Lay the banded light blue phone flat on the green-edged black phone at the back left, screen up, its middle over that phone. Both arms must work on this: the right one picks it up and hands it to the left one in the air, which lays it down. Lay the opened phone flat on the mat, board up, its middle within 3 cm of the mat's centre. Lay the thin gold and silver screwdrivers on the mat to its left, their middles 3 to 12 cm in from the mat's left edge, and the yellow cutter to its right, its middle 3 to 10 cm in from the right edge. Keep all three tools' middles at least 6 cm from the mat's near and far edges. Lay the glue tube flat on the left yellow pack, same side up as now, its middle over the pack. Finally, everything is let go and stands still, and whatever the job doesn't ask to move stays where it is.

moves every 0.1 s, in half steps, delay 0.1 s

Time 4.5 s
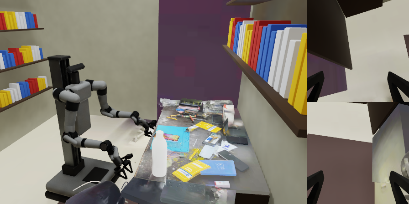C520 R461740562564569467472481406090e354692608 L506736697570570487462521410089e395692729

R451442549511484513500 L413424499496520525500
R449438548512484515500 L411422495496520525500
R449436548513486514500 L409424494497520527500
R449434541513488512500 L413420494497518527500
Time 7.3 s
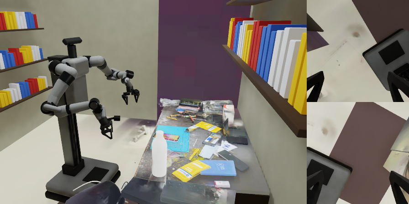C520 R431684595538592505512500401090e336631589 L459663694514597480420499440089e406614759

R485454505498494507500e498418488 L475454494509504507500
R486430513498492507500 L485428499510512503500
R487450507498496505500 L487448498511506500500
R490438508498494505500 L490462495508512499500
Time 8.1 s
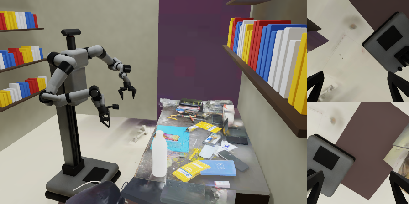C520 R425666601527596509523502403090e338613585 L451653690505599487409499458089e412590759

R493440509496490506500 L504494492501524497500
R499452496493486505500 L502494487502528499500
R494462496494482508500 L494498483502536499500e518426485
R502480487493476511500 L494496477500540500500e517426483
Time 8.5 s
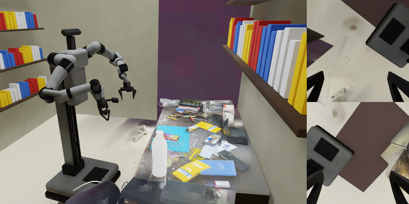C520 R423655603522597509532501405090e343604579 L450654687503599487402500478089e416577758

R515494476493472509500e538358446 L504488475501540496500
R522500460489470506500e540364463 L504492475501540496500
R528494454489470504500 L493494468499542498500
R531496462491470503500 L489500474500542500500
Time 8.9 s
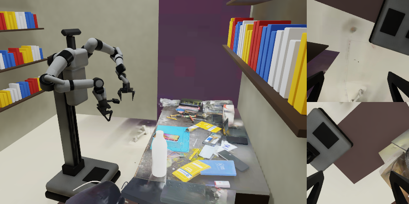C520 R424657601511599510552503414090e349583571 L449654682500599488400501506089e419567755

R527502474493470505500 L491498474500542500500
R527504476492470503500 L490500476502540499500
R531502481492468503500 L489500474502542499500
R528502484492470503500 L489500474502540499500
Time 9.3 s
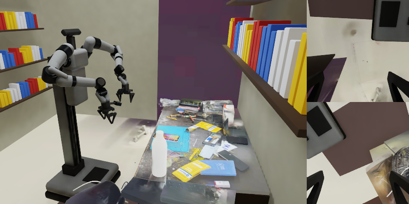C520 R427659595505600507569502427090e355573571 L447655677498599489406501535089e421563752

R525502487494476502500 L491500480502534499500
R520500491496480501500 L490500484500526500500
R516502492496482501500 L492500488501522502500
R514502493496484501500 L492500490503524501500
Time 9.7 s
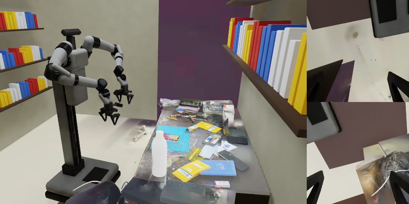C520 R430660592501600503579501439090e358569572 L445655673496599490416502554089e422562749

R513504495496484501500 L490502489502524499500
R512502498498488501500 L490500491500518500500
R510500499498490501500 L492500494501514502500
R509500497497490499500 L494500496503514501500
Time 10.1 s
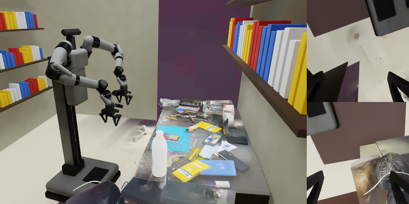C520 R432662590499600501585501447090e360568573 L444656670495599491424502565089e423561748

R506500500497494499500 L492500496503510501500
R503498501 L493500498
R503498503 L495500504
R503498503 L495500504
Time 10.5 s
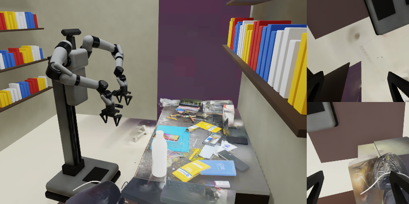C520 R433662590500600500586500449090e361568573 L444656669495600492427502568089e423561747

R503498503 L495500504
R503498501 L495500504
R502496499 L497498503
R502496499
hold
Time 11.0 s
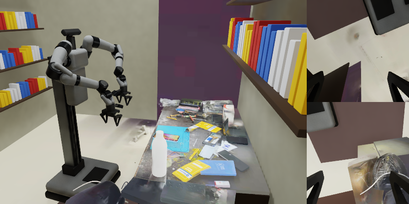C520 R433662590500600500586500450090e361568573 L444656670495600492427501569089e423561747

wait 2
B505500500
B510499499
B515499499
B518499499
B519499499
B519498499
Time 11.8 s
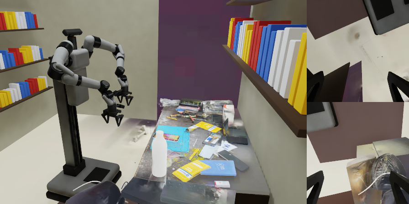C520 R436662589500600500586500450090e364568572 L446656669494600492428501569089e426561746

B519498500
B519498500
B519498499
B519498499
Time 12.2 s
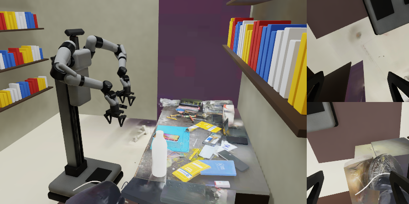C520 R440662587500600500586500450090e368568570 L451656667494600492428501569089e431561744

B519498499
B519498499
B519498499
B519498499
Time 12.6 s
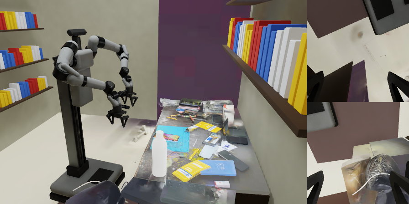C520 R445662585500600500586500450090e373568568 L455656665494600492428501569089e435561742

B520498499
B520498499
B520498499
B519498499
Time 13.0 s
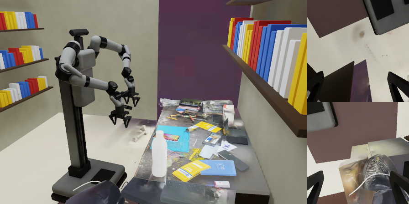C520 R449662583500600500586500450090e377568566 L460656662494600492428501569089e440561740

B519498499
B519499499
B519499499
B519498499
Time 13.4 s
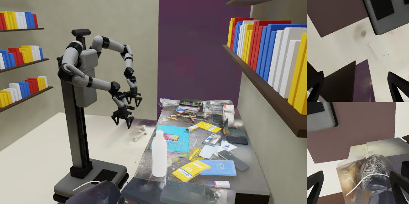C520 R453662581500600500586500449090e381568564 L464656660494600492428501569089e444561738

B519498499
B519498499
B519498499
B519498499
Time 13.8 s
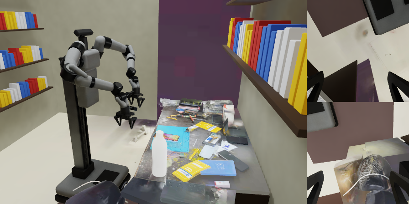C520 R458662579500600500586500449090e385568563 L469656658494600492428501569089e449561736

B519498499
B519498499
B519498499
B519498499
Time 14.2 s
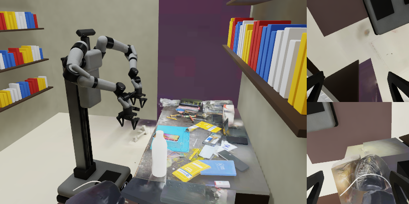C520 R462662577500600500586500449090e390568560 L474656656494600492428501570089e454561733

B519498499
B519498499
B519498499
B519498499
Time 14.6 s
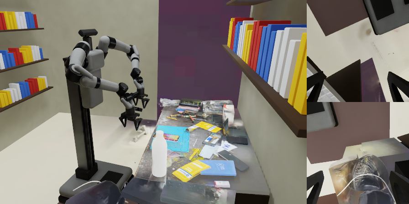C520 R466662575500600500586500449090e394568559 L477656654494600493428501570089e458561731

B520498499
B520498499
B520499499
B519499499
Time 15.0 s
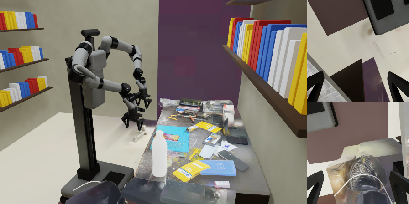C520 R470662573500600500586500449090e398568557 L482656652494600493428501570089e463561729

B519499499
B519498499
B519498499
B519498499
